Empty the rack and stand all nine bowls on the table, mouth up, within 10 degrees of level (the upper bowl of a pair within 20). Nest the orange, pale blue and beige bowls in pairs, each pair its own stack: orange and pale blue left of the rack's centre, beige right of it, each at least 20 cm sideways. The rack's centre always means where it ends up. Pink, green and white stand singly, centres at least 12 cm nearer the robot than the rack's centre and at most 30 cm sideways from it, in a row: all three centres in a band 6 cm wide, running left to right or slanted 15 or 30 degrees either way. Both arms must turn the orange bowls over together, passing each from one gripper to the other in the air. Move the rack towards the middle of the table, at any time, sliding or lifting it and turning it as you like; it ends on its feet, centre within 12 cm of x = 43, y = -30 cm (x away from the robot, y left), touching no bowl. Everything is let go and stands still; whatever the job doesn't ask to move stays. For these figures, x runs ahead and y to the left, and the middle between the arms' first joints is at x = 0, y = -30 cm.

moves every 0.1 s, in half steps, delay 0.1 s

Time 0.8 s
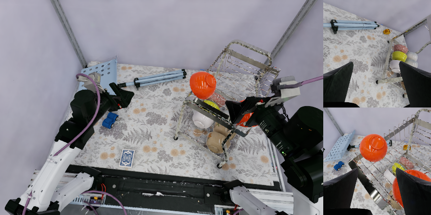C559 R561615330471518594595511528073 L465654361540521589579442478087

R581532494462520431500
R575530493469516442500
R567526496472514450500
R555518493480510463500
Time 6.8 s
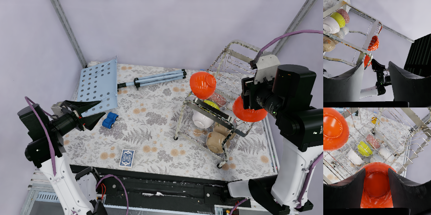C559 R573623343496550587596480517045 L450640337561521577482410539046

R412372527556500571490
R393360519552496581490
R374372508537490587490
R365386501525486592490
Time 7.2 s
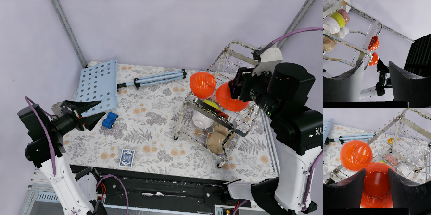C559 R559613347481531593598504518045 L450640337561521577482410539046

R361408499511486592490
R361426499498488593490
R356466506481492586490
R353498516466494580490
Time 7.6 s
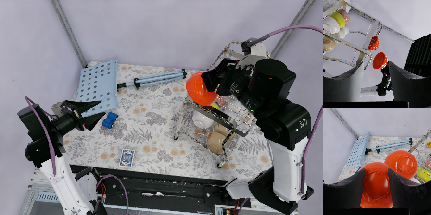C559 R535607348462522590588540528045 L450640337561521577482410539046

R355528516455496573490
R353550516445496568490
R356568510440498561490
R360570505440498559490
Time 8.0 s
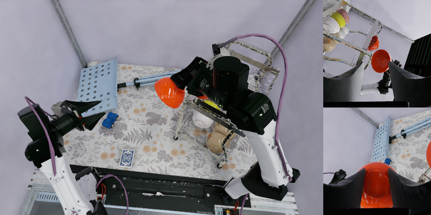C559 R512616350452532581572568516045 L450640337561521577482410539046

R367574501438502557490
R371576498439502555490
R375574496439504551490
R378576495440506547490
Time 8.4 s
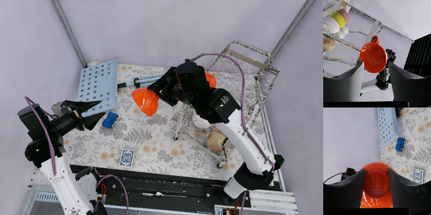C559 R493635351446548569558581489045 L450640337561521577482410540046

R392564492448506542490
R406556490455506537490
R431534489466504530490
R446514493477504525490
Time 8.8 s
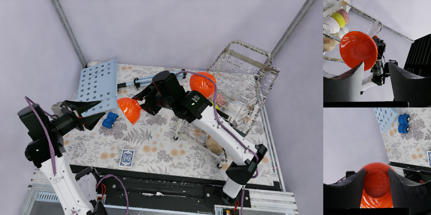C559 R478652351442559555547580464045 L450640337561521577482410540046

R472486498492504519490
R492470501500502512490
R498466500505502509490
R500466500505500509490
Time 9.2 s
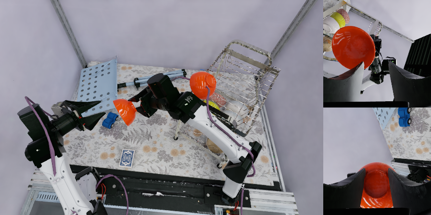C559 R475655350440561552543579457045 L450640337561521577482410540046

R498466498505500509490
R498466498505500509490
R498466498505500509490
R498466500507500509490
R498466500505500509490
R498466498505500509490
R498466498505500509490
R498466498505500509490
R498466498505500509490
R498466498505500509490
R498466498505500509490
R500466500507500509490 L512502518506502499500
R500470500505500507490 L524506537512504498500
R500474500505500507490 L539510545512508498500
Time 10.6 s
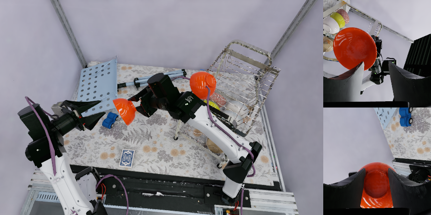C559 R475654351440560552542580457045 L450642338562521576481411540046

R500476498505500505490 L544502548514506498500
R500480498 L536486549514498500500
R500482498 L530484550510492499500
R500482498 L525478543510490501500
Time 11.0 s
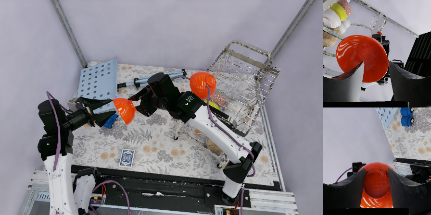C559 R475653351439559553541580457045 L459646342570519569483411542046

R500480498 L526478535510490501500
R500480496 L516480518508492501500
R500480496 L508480503506494501500
R500482498 L498484502506492501460
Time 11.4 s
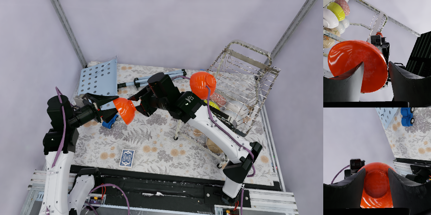C559 R475653351439559553541580457045 L463646345571519568484411542046

R500482496 L496484501506494501460
R500482498 L496484501506494503466
R493466505507500511490 L498492498504496502493
R493468505507500511490 L498492498505496505494
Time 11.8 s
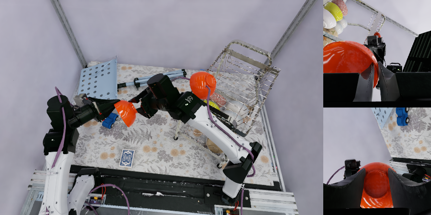C559 R475655349441562551544578456045 L463644346570518569482411542007

R493468505507502511490 L498492498507496507494
R493468505507502511490 L498494498507498507494
R493468505507502511490 L498494498509498507494
R495468505507502511490 L498494498509498507494
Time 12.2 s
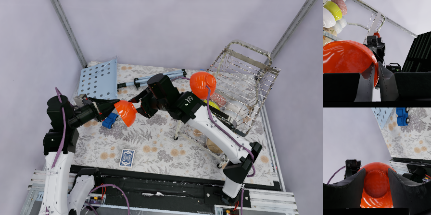C559 R475655349441562551544578456045 L463644346570518569481412543006

R493468505507502511490 L498494498509498507494
R493468505507502511490 L498494498509498507494
R493468505507500511490 L498494498509498507495
R495468507507502511490 L498494498509498507495
R495468507507502511490 L498494498509498507495
R493468505507502511490 L498494498509498507495
R493468505507500511490 L500494498507498507495
R493468505507500511490 L500496498507498507495
R496470503507502511490 L500498500503500504495
R496472503505502509490
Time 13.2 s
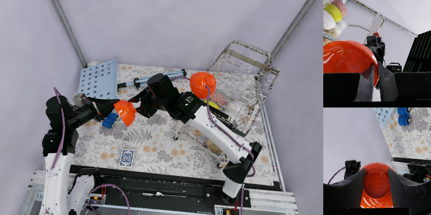C559 R475654349440561552544579457045 L463643345569518570482410540006

R496474503505502509490
R498474504505502509490
R498474504505502509490
R498474504505502509490 L502504502
R498474504505502509490 L502504502
R498474502505500509490 L500504502
R498474502505500509490 L500504504
R498476502505500509490 L500504502
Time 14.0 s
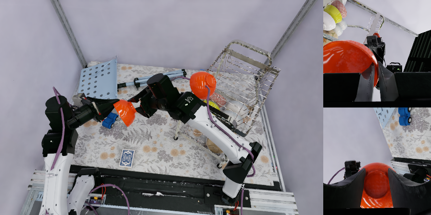C559 R475654349440561552543579457045 L463643345569517571483409539006

R498476502505500509490 L502504502
R498476502505502507490 L500506502
R498476502505502507490 L500506504
R498476502505502507490 L500506504
R500476502503500508490 L502506502
R500476504503502508490 L502506502
R498476502503500508490 L502506502
R498476502503500506490 L500506504
R498476502505500507526 L500506504
R498478502505502507526 L500506504
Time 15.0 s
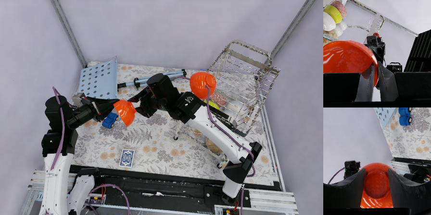C559 R475654350440561552543580457045 L463643345568517571483409538006

R498478502503502506525 L502506502
R502486498 L501502504493500493500
R504490497 L500500504493498493500
R504490497 L500500504493498493500
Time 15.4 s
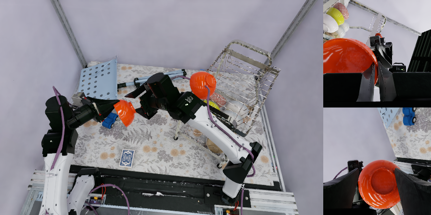C559 R474652350438558553540581458070 L463643345568518571487408536005

R502490496 L500500504493498493496
R529488494502494496500 L482512482491502495496
R554486489503488492500 L465524457488508497496
R559432493527482497500 L437560476479494509496
R561384496550478502500 L424586496469482520496
R572368489565472496500 L438608514457482535496
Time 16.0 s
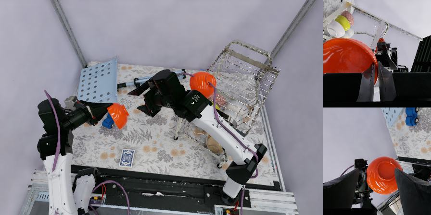C559 R478646351436554554539584463070 L454649344562524574490408539005

R579364484576470491500 L447616524450484546496
R603390483575472481500 L446620529445484554496
R619416485574476475500 L440618525444482559496
R631442486570478469500 L437608518446484562496
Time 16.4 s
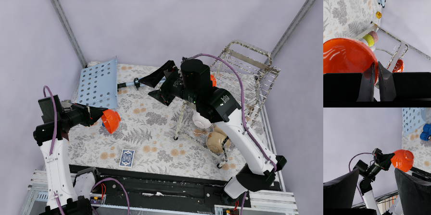C559 R491623349429532563539592497070 L445667349548555569508419559005

R635462487569480464500 L434594514448484564496
R638490491568484458500 L430588515448484564496
R637510497567486452500 L426586513448484564496
R639526503567490448500 L422582512450484564496
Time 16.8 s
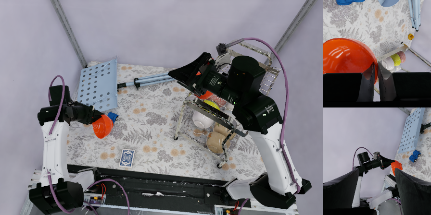C559 R516608347429514570546583531070 L437682352524582551531444576005

R640532508567492446500 L418578512451484566496
R635550515564498442500 L418576512453484567496
R630560524560500441500 L418574512455486569496
R606574536547502445500 L419574518459486567496
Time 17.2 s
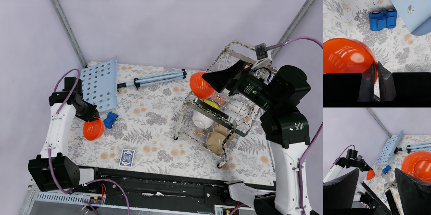C559 R541608347436503577564557551070 L427695354496596528546477586005

R591582548537504450500 L420574524465486568496
R554582555521504464500 L429586521472484561496
R533580559509504473500 L437596518477484556496
R511564542498500486500 L454592514489484541496
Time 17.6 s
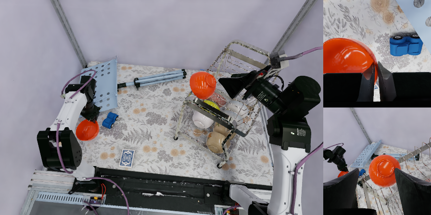C559 R556615352442500581577533555070 L418709357469595507551510586005

R503552527491498493500 L467592506494482530496
R499546520486498496500 L480578501502482518496
R501550520484498496500 L488564502506482513496
R503550521484498496500 L492552501507482511496
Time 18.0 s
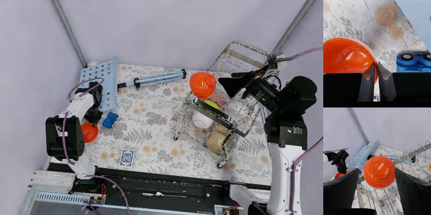C559 R556616354442499581577529556070 L414722357458591500550523584005

R503550521484498496500 L493544495507482509496
R503550521484498496500 L495524493505482507496
R502550518484498496500 L495508491503482504496
R502550518484498496500 L497502492503482504496
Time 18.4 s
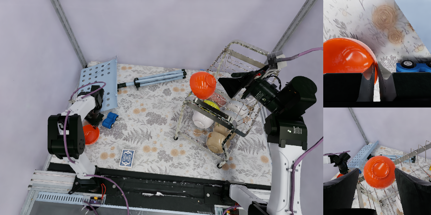C559 R556616354442499581577529556070 L414727357457590501550523584005

R502550518484498496500 L495502491503482504496
R501550520484498496500 L497502492503482504496
R501550520484498496500 L497502492503482504496
R502548518484498496500 L497502492503482504496
R502544514486498498500 L495502491503482504496
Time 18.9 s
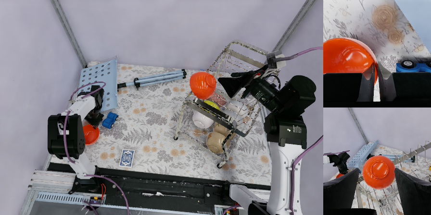C559 R556616354442499581578529556070 L414727357457590501550523584005

R502542512486498498500 L495502491503482504496
R500542512486498498500 L497502494503482504496
R500542512486498498500 L497502494503482504496
R500542512486498498500 L497502494503482504496
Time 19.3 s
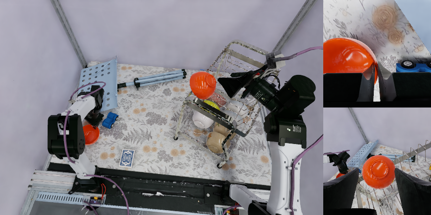C559 R556617354441500581577529556070 L414727357457590501549523584005

R500542512486500498500 L497502494503482504496
R500542512486498498500 L497502494503484504496
R500542512486500498500 L497502494504484502496
R504542513486500498500 L497502494504484502496
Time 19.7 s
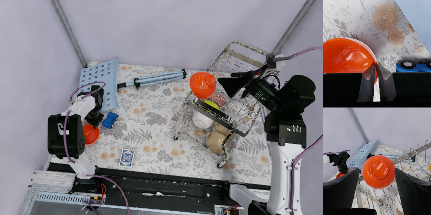C559 R556617354441500581577529556070 L414727357457590501549522584005

R502542512486500498500 L497502494504484502496
R504542513486500498500 L497502494504484502496
R502542512486500498500 L497502494504484502496
R500500500500500500500 L500500500500500500496
L500500500500500500496
hold
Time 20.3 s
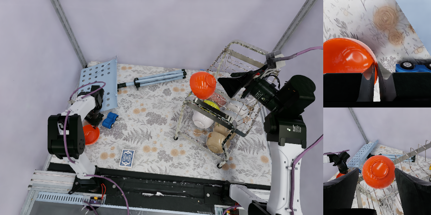C559 R556617354441499581577529556070 L414727357457590501547522585005

hold
R502504500
R502506500
R500504500
R498502500
R498500500
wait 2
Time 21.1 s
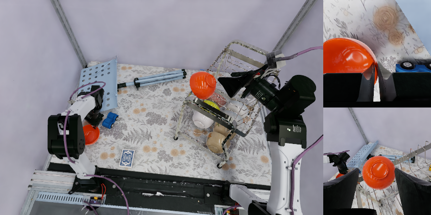C559 R556616354441499581577528557070 L414727357457590501547522585005

R500504502
R502506502
R502506502
R502508502
R500508502
R500508502
R500508502
R500508502
R500508502
R500508502
R502508502
R502506502
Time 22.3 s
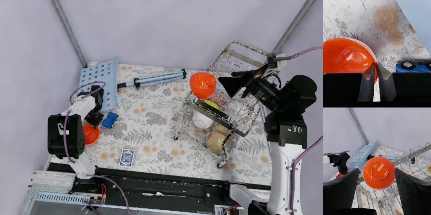C559 R556615354441498581577528557070 L414727357457590501547522585005

R502506502
R500506502
R498506502
R500506502
R500506502
R502506502
R500506502
R500506502
R500506502
R500506502
R500506502
R500504502
R500504502
R500504502
R500504502
R500504502
R500504502
R500504502
R500504502
R501504504
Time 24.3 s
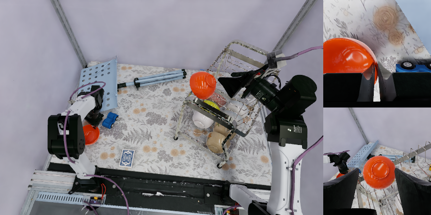C559 R556616354441499581577529557070 L414727357457590501547522585005

R501504504
R496516518500502498500 L500500500500500500524
R490528533502504496500 L500500500500500500524
R487538541500504496500 L501468492496500500521
R484548546499506496500 L500436484494500499500
R488552547497506496500 L512406487497500494500
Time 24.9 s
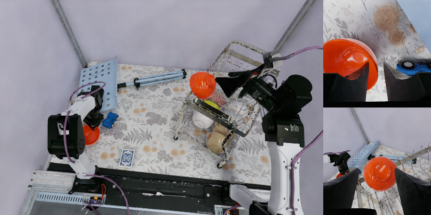C559 R554617355440499580577528558070 L414726356457590499547524585027

R489550543497508496500 L525384495506500487500
R487546541497506496500 L555368499522502470506
R485546538497506496500 L579360498532502458505
R485548540497506496500 L601356497543504445507
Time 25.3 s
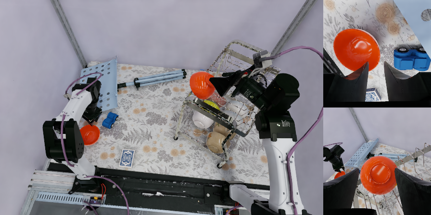C559 R550622359441501580577529557070 L417711358463593504549516586030

R485552540496506498500 L617354499550506438500
R485550538496506498500 L624354510559508433506
R485548536496504498500 L624352522565512430500
R491532523 L622350521564514427506
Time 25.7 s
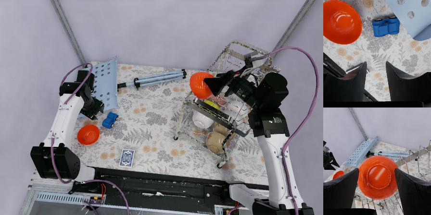C559 R547627363441504580577530556070 L431691357488595528552482583037

R499520510496502500500 L621346517564516427500
R501514504 L618338509562518427505
R501514504 L615330502562520425500
R501514504 L610322494562524425500
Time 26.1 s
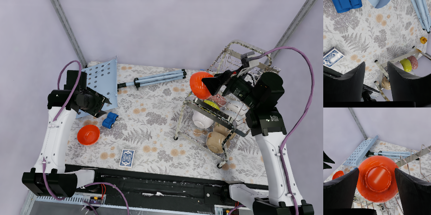C559 R546628364441504580577530556070 L445672357517584552545446571042

R501514504 L604316487562526425500
R501514504 L599312480560530425500
R501514504 L594310472556534424500
R501514504 L585310462554538426500
